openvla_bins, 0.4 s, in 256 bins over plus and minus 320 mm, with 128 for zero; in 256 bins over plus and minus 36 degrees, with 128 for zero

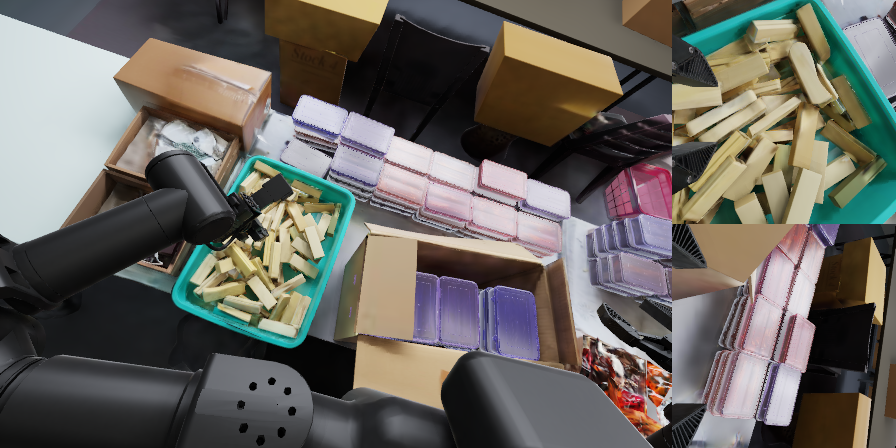R 623 164 648, -16 -55 82, 99 -3 17, 108. L -207 -3 749, -6 4 100, 60 80 0, 53. Camera 916, 16 -34 -93

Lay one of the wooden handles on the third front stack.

128 128 128 128 128 128 255 108 135 129 131 110 112 124
